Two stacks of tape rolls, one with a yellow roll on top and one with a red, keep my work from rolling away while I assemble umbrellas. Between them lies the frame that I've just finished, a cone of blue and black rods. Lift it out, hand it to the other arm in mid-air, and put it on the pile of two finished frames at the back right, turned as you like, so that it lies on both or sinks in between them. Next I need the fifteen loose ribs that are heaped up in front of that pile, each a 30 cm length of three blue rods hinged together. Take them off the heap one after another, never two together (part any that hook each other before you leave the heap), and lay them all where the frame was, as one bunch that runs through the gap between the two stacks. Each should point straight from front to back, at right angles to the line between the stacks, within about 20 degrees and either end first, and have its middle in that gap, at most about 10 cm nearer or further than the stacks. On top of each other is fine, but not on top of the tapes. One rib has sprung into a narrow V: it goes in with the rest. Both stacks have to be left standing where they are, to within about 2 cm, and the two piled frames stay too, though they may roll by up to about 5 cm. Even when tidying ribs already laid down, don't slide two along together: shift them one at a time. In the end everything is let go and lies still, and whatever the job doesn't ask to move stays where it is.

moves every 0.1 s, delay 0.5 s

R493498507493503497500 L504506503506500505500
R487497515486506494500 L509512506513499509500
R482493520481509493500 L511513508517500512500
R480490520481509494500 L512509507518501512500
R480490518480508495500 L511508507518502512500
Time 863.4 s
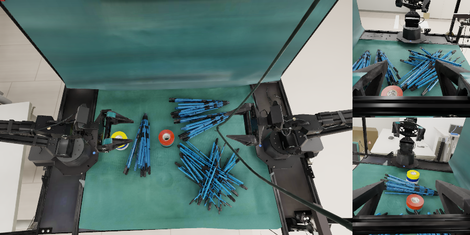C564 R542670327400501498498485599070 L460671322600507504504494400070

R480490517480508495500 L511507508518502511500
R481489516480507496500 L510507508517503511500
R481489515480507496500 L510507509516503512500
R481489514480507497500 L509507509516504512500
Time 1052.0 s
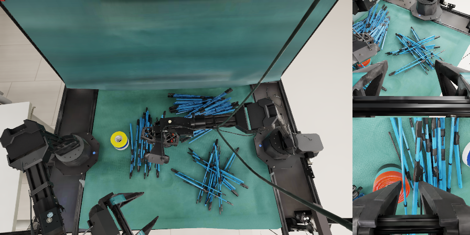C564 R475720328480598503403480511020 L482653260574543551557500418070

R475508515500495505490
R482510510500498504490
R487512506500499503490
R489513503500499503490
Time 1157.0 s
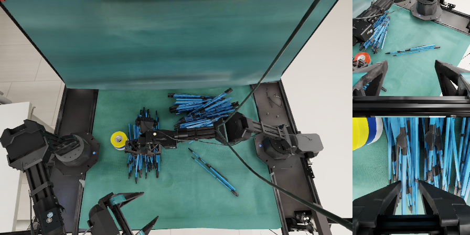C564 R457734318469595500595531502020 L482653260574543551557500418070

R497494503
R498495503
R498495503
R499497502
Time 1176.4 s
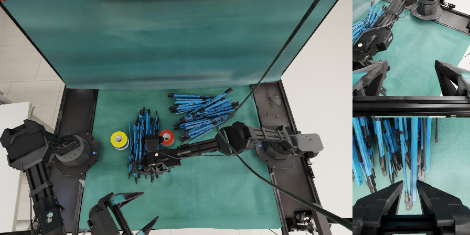C564 R473736299493600502600507504015 L482653260574543551557500418070

R500501500500501500514
R500501500500501500514
R500501500500500500511
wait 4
R503479499
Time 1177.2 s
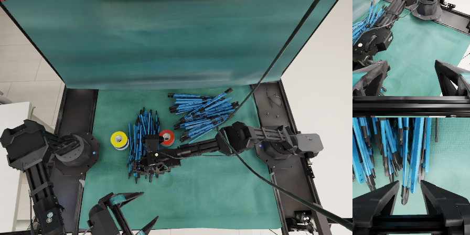C564 R473736299492600502600507504027 L482653260574543551557500418070

R505458499
R513444498
R522441497500500500500
R532458495500500499511
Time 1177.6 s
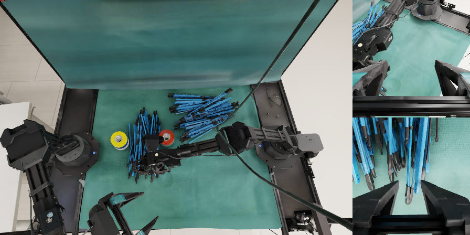C564 R473736299492600502600508504027 L482653260574543551557500418070

R538475494500500498511
R538486492499499498506
R539489492499499497509
R541491493500500497508
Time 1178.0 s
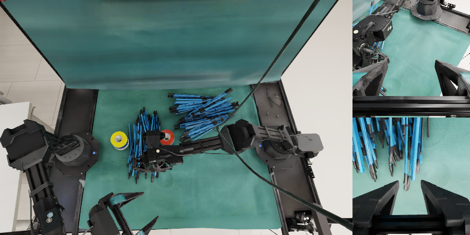C564 R477720300492600502600507503027 L482653260574543551557500418070

R540492493500500497500
R540493493500499497508
R540494493499499496508
R538496493499500496500
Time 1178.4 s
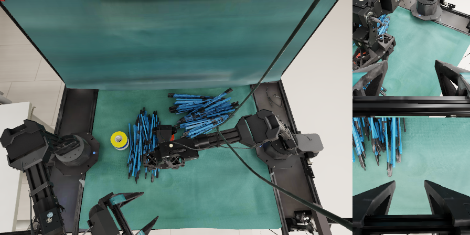C564 R490711299495600502600505503041 L482653260574543551557500418070

R526499494500500497500
R521501494500499497508
R520502495500499497508
R519502495500500497500
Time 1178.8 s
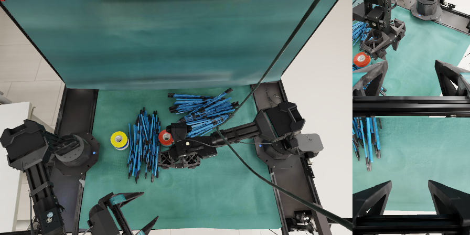C564 R504706298497600501600503503052 L482653260574543551557500418070

R516503495500500497500
R514504495500499497500
R512505495500499497500
R510506496500500497500
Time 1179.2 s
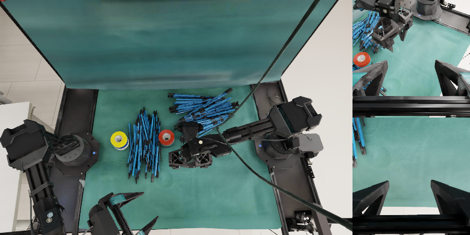C564 R513703298498600501600502503059 L482653260574543551557500418070

R510506496500500497500
R509506496500500497500
R509506496500500497500
R506507496500500497500
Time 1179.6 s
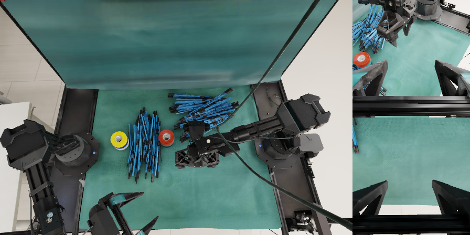C564 R518701298498600501600502503060 L482653260574543551557500418070

R503508496500499497500
R501508496501499497500
R501508496501499497500
R501509496501499497500
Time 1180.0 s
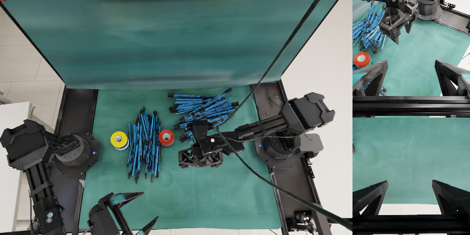C564 R520700298499600500600501503060 L482653260574543551557500418070

R501509496
R500509497
R500507499
R499504500
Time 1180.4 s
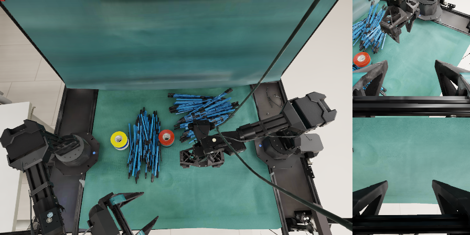C564 R521700298499600500600501503060 L482653260574543551557500418070

R499502500
hold
hold
hold
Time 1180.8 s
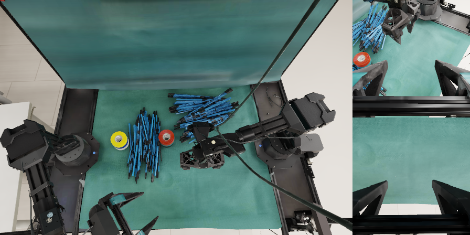C564 R522701297501600501600499504060 L482653260574543551557500418070

hold
hold
hold
hold
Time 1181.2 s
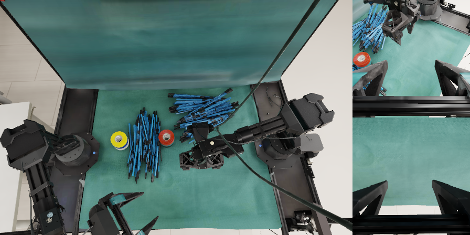C564 R522702297502600501600498504060 L482653260574543551557500418070

hold
hold
hold
hold
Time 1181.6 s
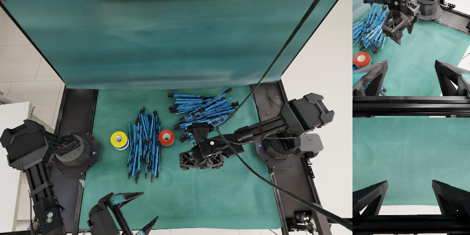C564 R521702297501600501600499504060 L482653260574543551557500418070

hold
hold
hold
hold
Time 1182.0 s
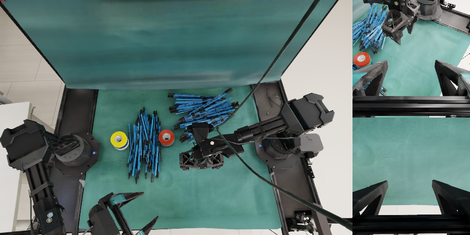C564 R521702297501600501600499504060 L482653260574543551557500418070

hold
hold
hold
hold
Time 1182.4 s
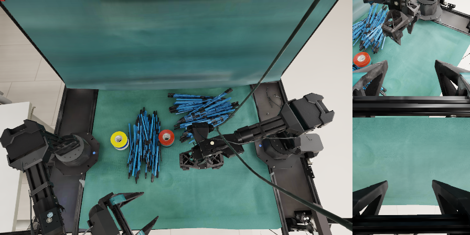C564 R521702297501600501600499504060 L482653260574543551557500418070

done
